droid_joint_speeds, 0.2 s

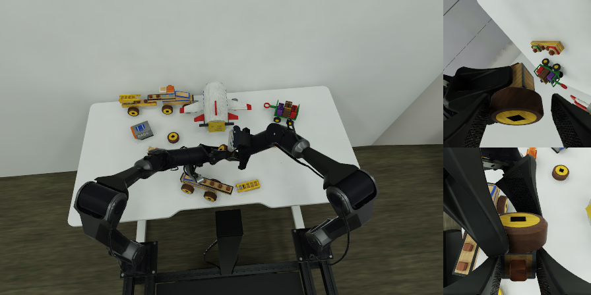R joints 27 92 -63 41 45 -75, 292 -36 194, 17 62 -77, 97 -22 3, 31. L joints -26 95 -48 77 -47 87, 296 -4 201, 24 -91 -35, 62 42 -66, 63. Camera -145 19 1007, 50 -3 -87, -7 -100 -1

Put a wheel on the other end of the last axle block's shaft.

[0.02, 0.00, -0.01, -0.01, 0.00, 0.03, 1.00, 0.31, -0.31, 0.20, 0.31, -0.20, -0.21, 0.36]
